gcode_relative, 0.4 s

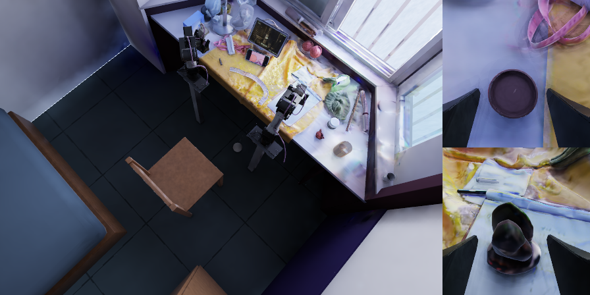R 390 -260 59, 96 18 -19, 19 -98 -1, 86. L 223 453 32, 82 -6 -57, -7 -100 -1, 81. Camera -580 -503 1650, 21 20 -96, 70 -71 0

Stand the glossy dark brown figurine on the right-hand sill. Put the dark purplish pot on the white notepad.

T1 G91 G1 X-0.3 Y0.1 Z2.0 A0.1 B-0.5 C-0.4 S59.4
T2 G91 G1 X-1.2 Y0.4 Z0.2 A0.0 B0.1 C0.2 S62.6
